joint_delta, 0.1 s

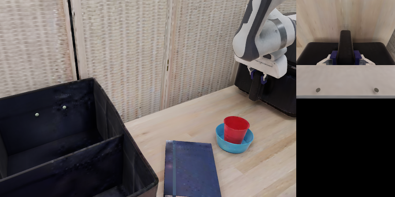R joints -1 21 -33 -133 -13 160 117, 448 -335 129, -1 -32 -95, 100 -2 0, 33. Camera -88 508 551, 73 -47 -50, -54 -84 2

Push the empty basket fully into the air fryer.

R476512509521515494480495
